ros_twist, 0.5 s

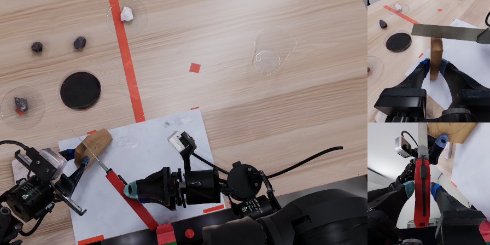R 145 42 117, 17 98 -7, -5 -6 -100, 30. L 242 118 59, 51 -71 -48, -81 -59 0, 16. Camera 43 -29 912, 24 -6 -97, -24 -97 0

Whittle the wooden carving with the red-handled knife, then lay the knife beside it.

right_twist: {linear: {x: -0.029, y: -0.016, z: 0.008}, angular: {x: -0.02, y: 0.05, z: 0.00}}
right_gripper: {position: 0.000}
left_twist: {linear: {x: 0.000, y: 0.000, z: 0.000}, angular: {x: 0.00, y: 0.00, z: 0.00}}
left_gripper: {position: 0.000}
